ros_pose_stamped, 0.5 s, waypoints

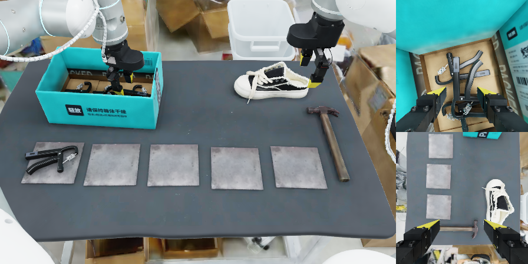R 839 -336 249, 1 1 -100, 100 1 1, 85. L 972 208 74, -1 -5 -100, -95 30 -1, 61. Camera 141 -4 849, 63 -3 -77, -2 -100 2
right_pose: {position: {x: 0.8393, y: -0.3362, z: 0.2490}, orientation: {x: 0.704, y: 0.711, z: 0.007, w: 0.000}}
right_gripper: {position: 0.0854}
left_pose: {position: {x: 0.9716, y: 0.2081, z: 0.0744}, orientation: {x: 0.591, y: -0.806, z: 0.017, w: 0.016}}
left_gripper: {position: 0.0614}

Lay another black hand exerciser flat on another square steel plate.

left_pose: {position: {x: 0.9715, y: 0.2083, z: 0.0417}, orientation: {x: 0.595, y: -0.803, z: 0.032, w: 0.017}}
left_gripper: {position: 0.0616}
